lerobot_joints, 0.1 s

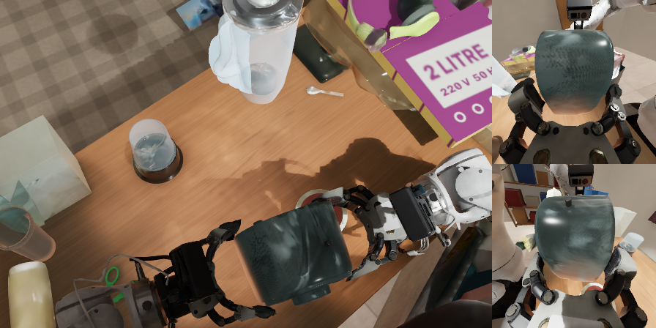R joints -13 2 -2 -120 -43 -43 -33, 308 -155 179, 16 99 -1, 98 -16 13, 117. L joints 160 51 -141 -105 29 -24 44, 327 -48 183, -16 -99 -1, -98 16 -13, 118. Camera 205 45 847, 37 -21 -90, -50 -87 0
{"right_j1.pos": -12.5, "right_j2.pos": 2.4, "right_j3.pos": -2.1, "right_j4.pos": -120.0, "right_j5.pos": -43.5, "right_j6.pos": -43.1, "right_j7.pos": -33.3, "right_grip.pos": 97, "left_j1.pos": 160.3, "left_j2.pos": 51.4, "left_j3.pos": -140.7, "left_j4.pos": -104.7, "left_j5.pos": 29.0, "left_j6.pos": -23.6, "left_j7.pos": 43.8, "left_grip.pos": 98}

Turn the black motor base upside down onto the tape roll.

{"right_j1.pos": -12.2, "right_j2.pos": 2.7, "right_j3.pos": -2.2, "right_j4.pos": -117.9, "right_j5.pos": -54.6, "right_j6.pos": -38.0, "right_j7.pos": -42.4, "right_grip.pos": 65, "left_j1.pos": 159.5, "left_j2.pos": 55.3, "left_j3.pos": -139.9, "left_j4.pos": -102.4, "left_j5.pos": 34.2, "left_j6.pos": -15.6, "left_j7.pos": 47.5, "left_grip.pos": 64}
